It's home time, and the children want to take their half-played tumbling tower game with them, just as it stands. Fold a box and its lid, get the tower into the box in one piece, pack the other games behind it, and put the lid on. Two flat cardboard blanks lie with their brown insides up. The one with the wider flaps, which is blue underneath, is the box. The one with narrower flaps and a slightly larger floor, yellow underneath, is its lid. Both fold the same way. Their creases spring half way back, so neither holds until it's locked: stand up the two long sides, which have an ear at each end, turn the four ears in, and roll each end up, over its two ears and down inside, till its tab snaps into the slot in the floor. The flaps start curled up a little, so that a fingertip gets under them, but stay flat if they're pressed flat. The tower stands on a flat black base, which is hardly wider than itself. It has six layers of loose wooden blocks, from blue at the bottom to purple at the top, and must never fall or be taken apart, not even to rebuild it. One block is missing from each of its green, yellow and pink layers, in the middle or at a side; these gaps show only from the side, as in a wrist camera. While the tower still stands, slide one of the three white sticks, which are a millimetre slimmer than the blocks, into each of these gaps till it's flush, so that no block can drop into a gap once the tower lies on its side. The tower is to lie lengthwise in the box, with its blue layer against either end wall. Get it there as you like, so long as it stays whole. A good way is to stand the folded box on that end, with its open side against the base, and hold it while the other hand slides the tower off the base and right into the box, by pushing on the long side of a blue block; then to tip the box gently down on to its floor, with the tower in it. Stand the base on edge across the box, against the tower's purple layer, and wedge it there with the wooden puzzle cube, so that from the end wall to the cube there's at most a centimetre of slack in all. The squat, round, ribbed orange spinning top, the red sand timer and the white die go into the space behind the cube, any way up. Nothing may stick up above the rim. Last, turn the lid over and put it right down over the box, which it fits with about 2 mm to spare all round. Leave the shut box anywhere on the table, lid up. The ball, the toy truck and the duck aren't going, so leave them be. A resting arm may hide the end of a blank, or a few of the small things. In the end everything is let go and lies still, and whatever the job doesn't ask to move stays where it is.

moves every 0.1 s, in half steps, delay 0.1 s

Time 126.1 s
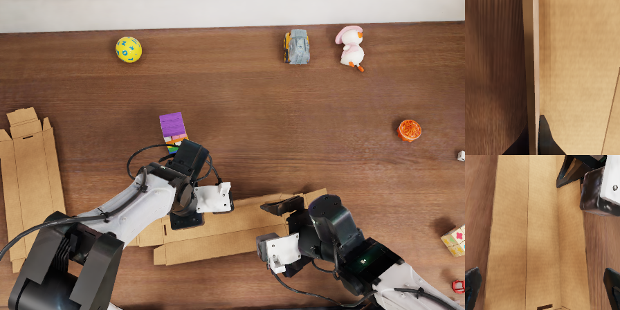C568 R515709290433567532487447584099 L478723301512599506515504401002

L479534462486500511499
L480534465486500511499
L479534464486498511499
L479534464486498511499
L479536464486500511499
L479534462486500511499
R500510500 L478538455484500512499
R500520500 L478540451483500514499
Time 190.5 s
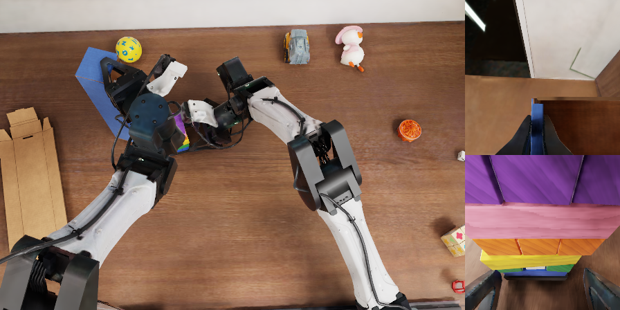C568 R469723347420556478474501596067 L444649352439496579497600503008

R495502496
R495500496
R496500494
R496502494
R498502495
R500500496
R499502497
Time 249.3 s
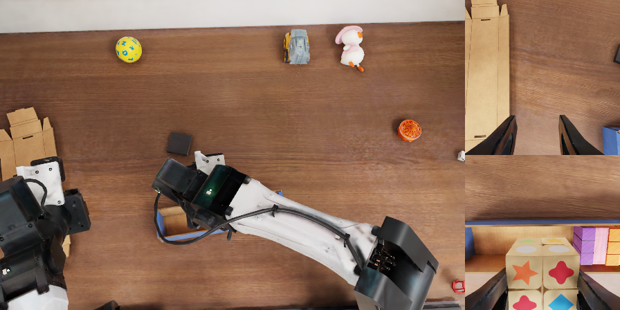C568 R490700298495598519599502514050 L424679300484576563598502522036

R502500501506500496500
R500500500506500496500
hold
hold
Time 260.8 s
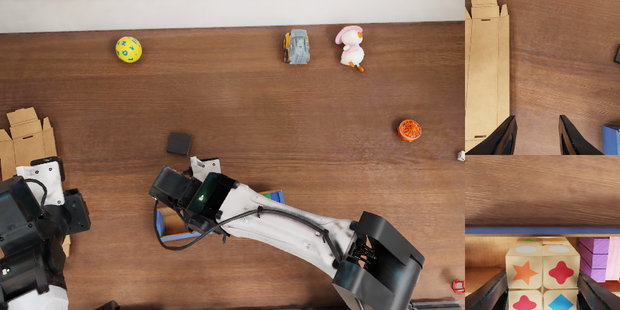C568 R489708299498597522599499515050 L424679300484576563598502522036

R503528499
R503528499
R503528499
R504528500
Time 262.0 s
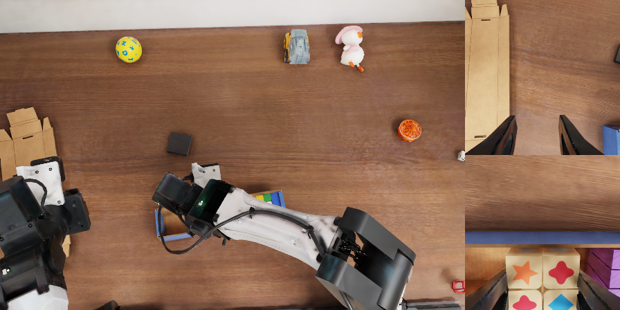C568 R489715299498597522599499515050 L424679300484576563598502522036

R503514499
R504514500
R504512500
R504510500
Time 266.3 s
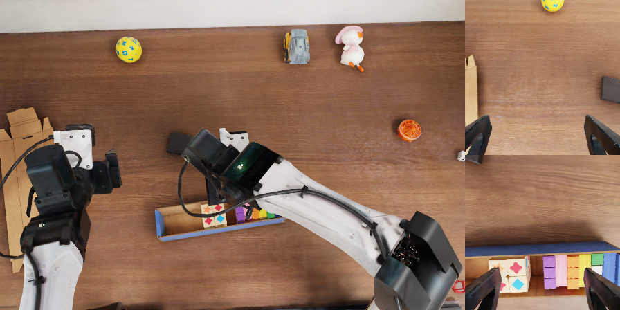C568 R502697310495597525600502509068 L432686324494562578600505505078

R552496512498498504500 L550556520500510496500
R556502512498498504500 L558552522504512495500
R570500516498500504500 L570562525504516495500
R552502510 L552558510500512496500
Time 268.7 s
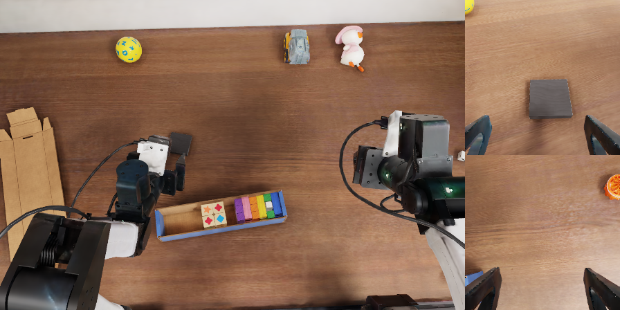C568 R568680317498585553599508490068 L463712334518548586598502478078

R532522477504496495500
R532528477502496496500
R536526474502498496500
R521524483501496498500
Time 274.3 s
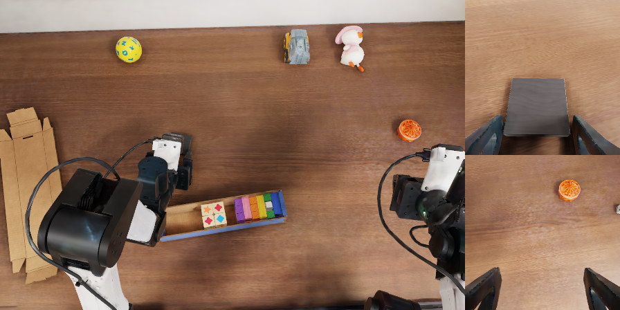C568 R585681308509577564599500486068 L467722340516549586598501481056

L500498500500500500490
L500498500500500500490
L500498500500500500495
L500476500500500500495
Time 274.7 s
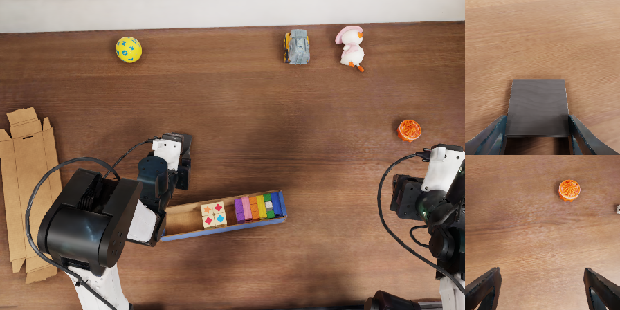C568 R585681308509577564599500486068 L468722340516548586598501481050

L500454500500500500495
L528442517489510510505
L556434536479518517500
L585422544475530526500
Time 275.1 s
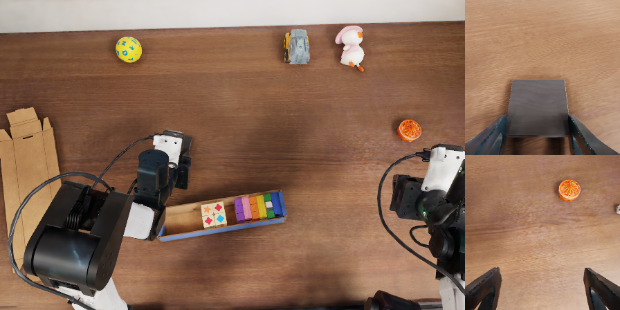C568 R585681308509577564599500486068 L469720339515559579598502480050

L600420536474538534500
L596412510472542538500
L587406492473542541500
L573406469476544540500
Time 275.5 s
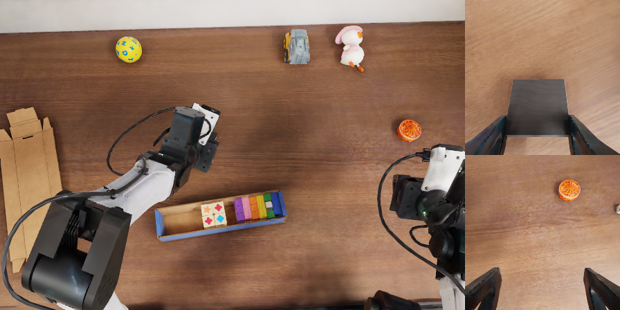C568 R585681308509577564599500486068 L484712341516581556590510458050

L563410456476546540500
L550428437473548541500
L542442429472550542500
L531468424470550543500
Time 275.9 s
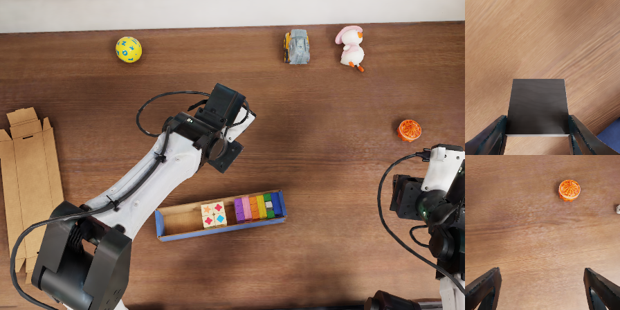C568 R585681308509577564599500486068 L494697330508594534574517435050

L522484420467552544500
L516494420465552544500
L514498423465554544500
L511498426465552544500
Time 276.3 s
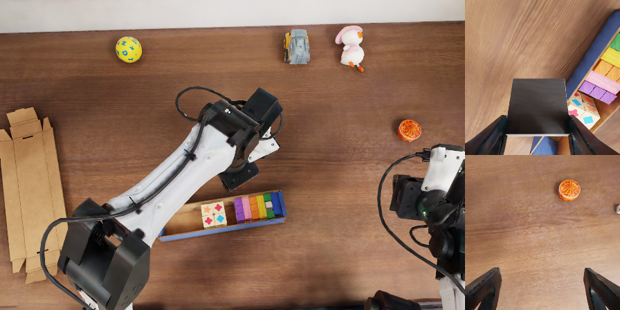C568 R585681308509577564599500486068 L498693314491599511550514415050

L506498428468552543500
L502500442473548536500
L500502452475542531500
L498520475484528521500
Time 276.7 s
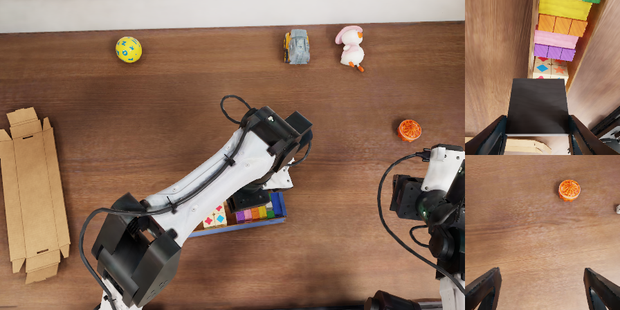C568 R585681308509577564599500486068 L499692301471596497525505403050

L499536493492518512500
L496532498497510507500
L492524494497508507500
L489518491494506508500
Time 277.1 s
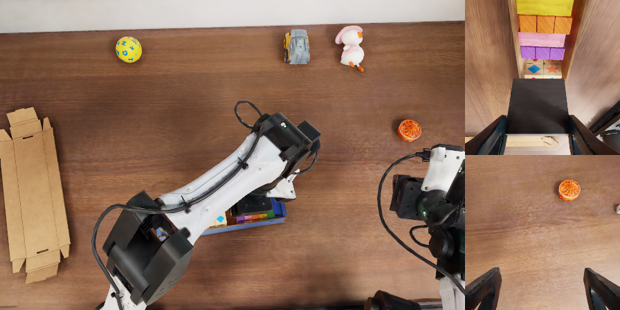C568 R585681308509577564599500486068 L500694300467594496518502402050

L491516491494506508500
L491516491494506508500
L492516492494504508500
L492514492497504507500
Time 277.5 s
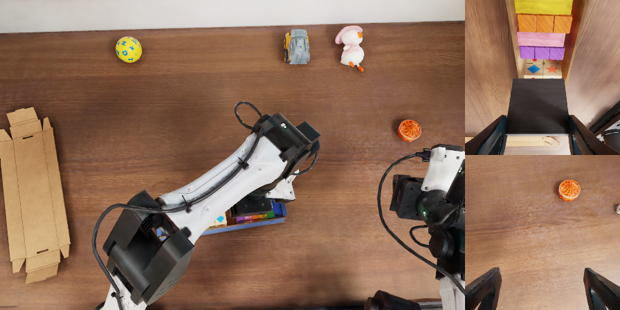C568 R585681308509577564599500486068 L499695300466594496517502401050

L495510496498504505500
L496504498
hold
hold
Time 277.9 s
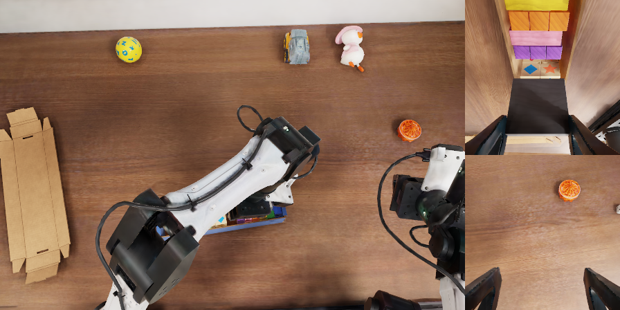C568 R585681308509577564599500486068 L499696299463593495515501401050

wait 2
L501504498
L501510498498498504500
L502514496498498505500
L503516497498498505500
L504508500
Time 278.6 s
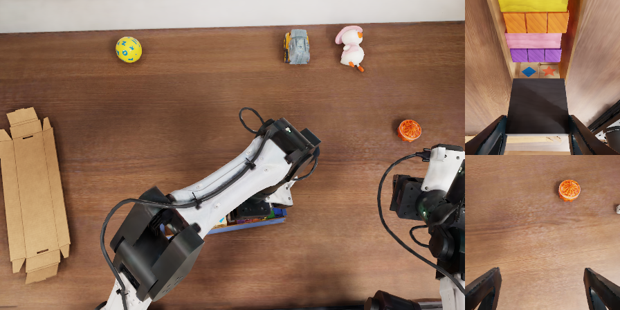C568 R585681308509577564599500486068 L499698299461592494514500401050

L504500502
L503496503
L503496503
L504496502
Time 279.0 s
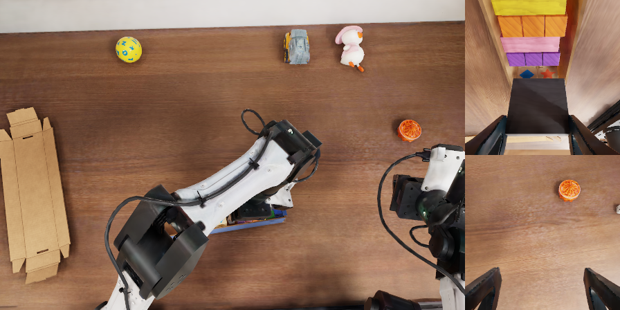C568 R585681308509577564599500486068 L499699298460591494514499401050

L504496502
L503496503
L503496503
L503496503
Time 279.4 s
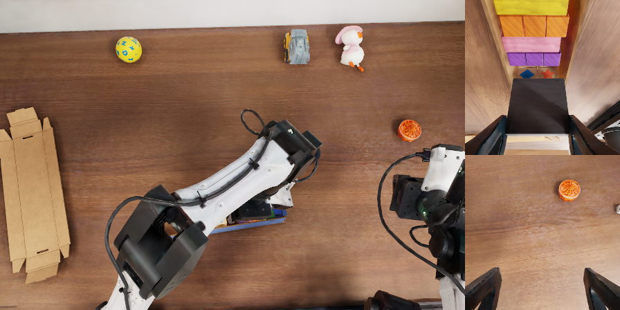C568 R585681308509577564599500486068 L499699298460591494515500401050

L503496503
L504496502
hold
hold
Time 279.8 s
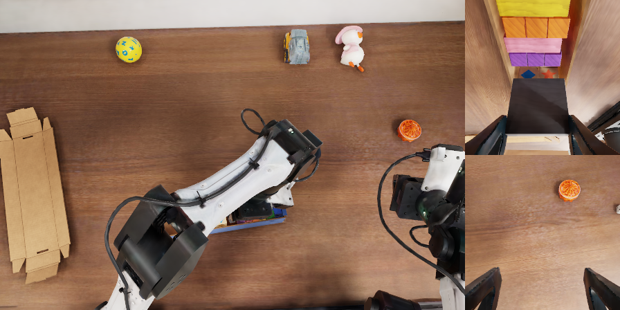C568 R585681308509577564599500486068 L499699299460592494515500401050

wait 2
L500504500
L500508500
L500510500
L499514497
L499516497
L495520496
L494522493
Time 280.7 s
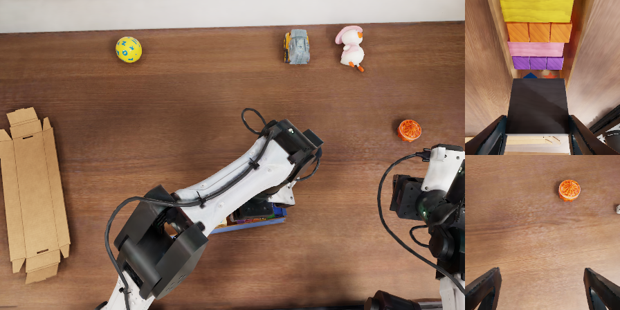C568 R585681308509577564599500486068 L500699299462592495515501401050

L492526492496500509500
L491528490495500511500
L492532492495500511500
L494528495495500511500
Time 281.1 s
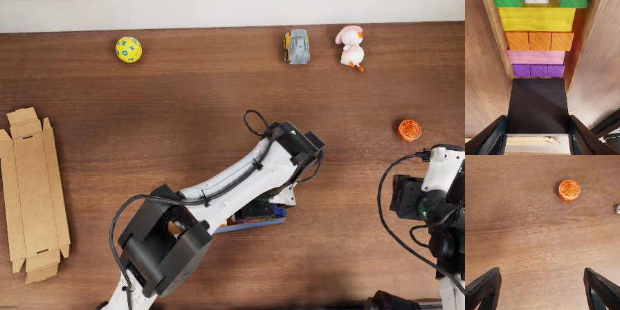C568 R585681308509577564599500486068 L500702299460592495515501401050

L492526494495500511500
L495526496498500510500
L497520497499500508500
L498520499499500508500
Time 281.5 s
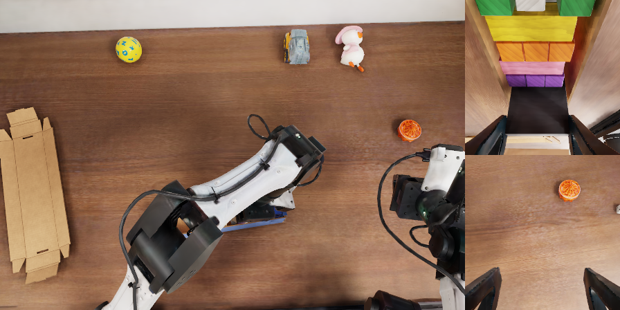C568 R585681308509577564599500486068 L500705299457590494515500401050

L498520499499500508500
L500520500499500508500
L500518500499500508500
L500514500
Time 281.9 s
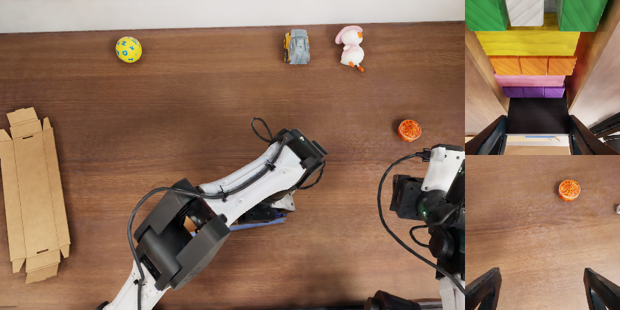C568 R585681308509577564599500486068 L501708299454588493515500401050

L496508498
L494504499
L496502498
L496502498
L496502498
L495504498
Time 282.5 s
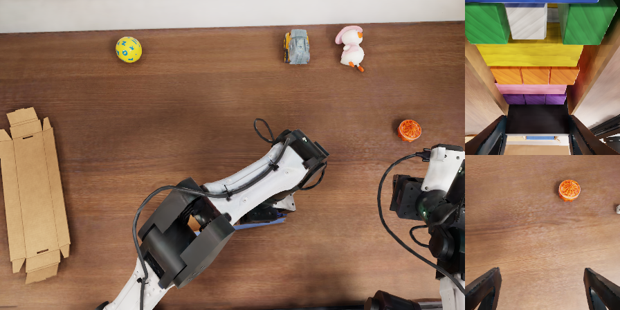C568 R585681308509577564599500486068 L501709299453588494515501401050

L496504498
hold
hold
L498500499500500500514
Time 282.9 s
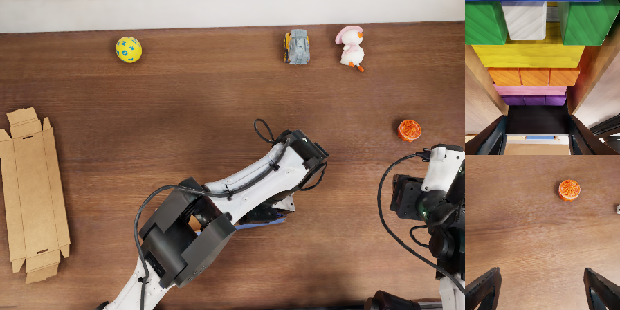C568 R585681308509577564599500486068 L501709299452587493515500401050

L498500499500500500506
hold
hold
hold
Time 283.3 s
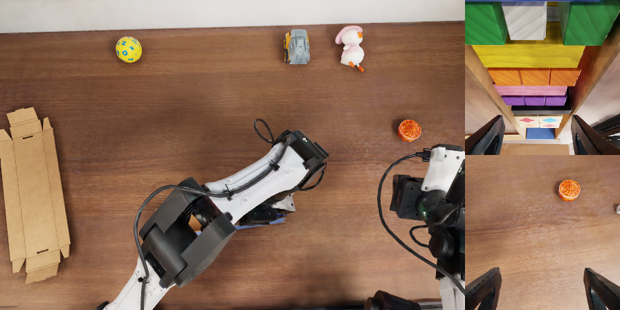C568 R585681308509577564599500486068 L501709299452587493515501401056

hold
hold
hold
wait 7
L500476500500498500460
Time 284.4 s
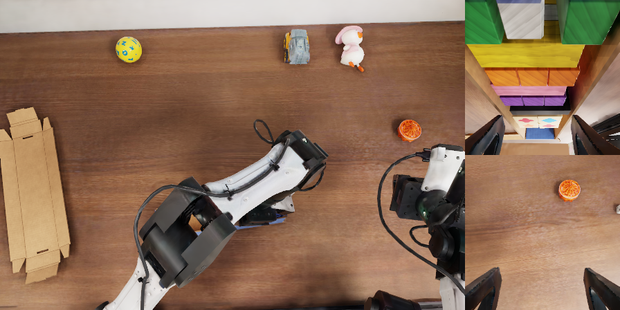C568 R585681308509577564599500486068 L500709299451587493515500401056

L498452499501498498460
L489448506508474486466
L484454517519452471483
L474458515524432465500
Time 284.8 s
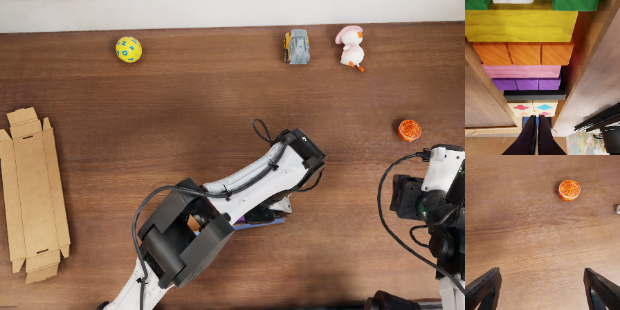C568 R585681308509577564599500486068 L498706298451587491519500402001

L464468508521424463500
L469478497518422464500
L473484492514420463500
L474484490514420463500
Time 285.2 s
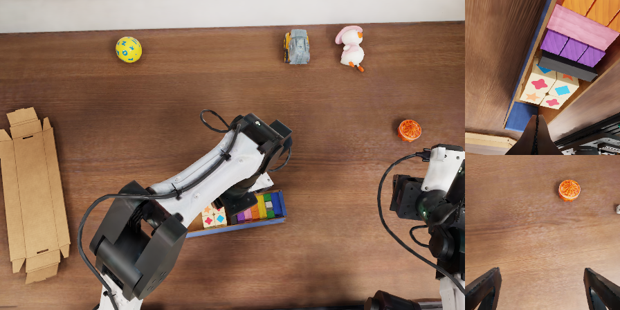C568 R585681308509577564599500486068 L491702300470594488553506415000

L475484491513418462500
L478484490511418461500
L479486488509420460500
L482488487509420460500
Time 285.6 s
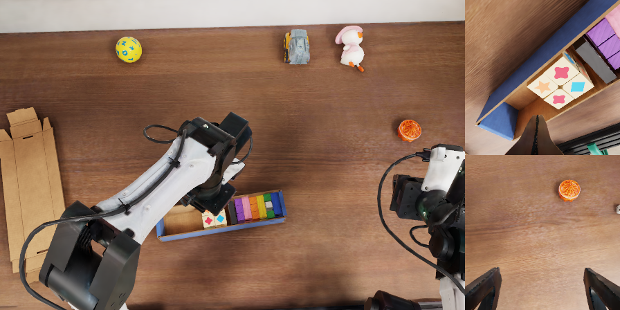C568 R585681308509577564599500486068 L484702299492599489583501444000

L482488487507420459500
L484492486506420457500
L484494486506422457500
L487508485503430458500
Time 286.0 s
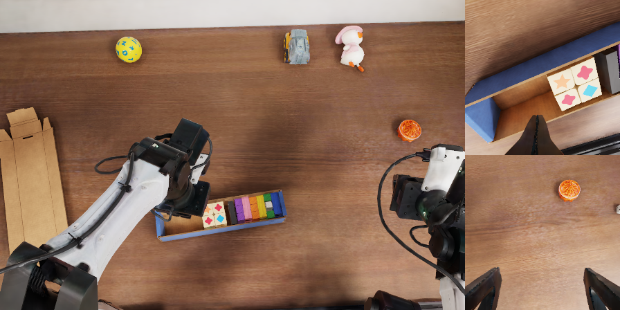C568 R585681308509577564599500486068 L478703298513599497597486482000

L486522487503436460500
L502544490498458471500
L520558494496478481500
L539540500495490487500
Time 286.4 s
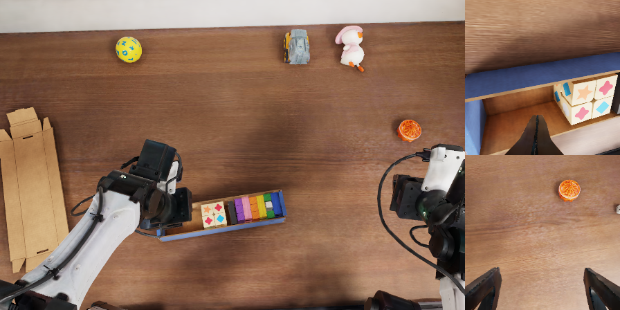C568 R585681308509577564599500486068 L475710297529595509595470511000

L545526496493494490500
L538508497495498491500
L524502500496498494500
L513502499496498494500
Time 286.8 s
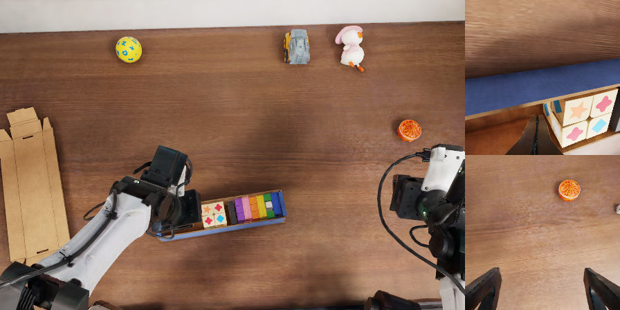C568 R585681308509577564599500486068 L479714297530595508594469513000

L513500501
L512498503
L513498501
L510498502
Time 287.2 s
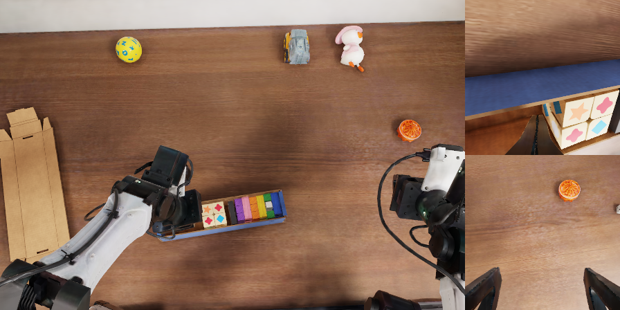C568 R585681308509577564599500486068 L480714296531595507594469514000

L507498503
L505498502
L503496503
L503496503
